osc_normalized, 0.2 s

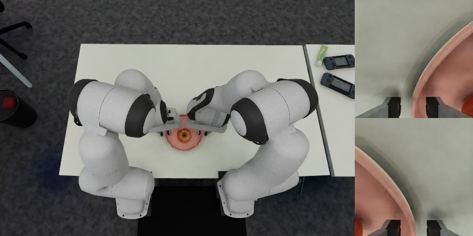R 252 -95 19, -46 23 -86, -11 -97 -20, 27. L 252 101 19, -46 -22 -86, 10 -97 20, 27. Camera -39 51 1126, 32 -1 -95, -1 -100 1

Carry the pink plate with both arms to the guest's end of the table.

[0.001, -0.002, 0.008, -0.013, -0.001, 0.001, 1.00, -0.004, -0.001, 0.007, -0.001, 0.013, 0.000, 1.00]
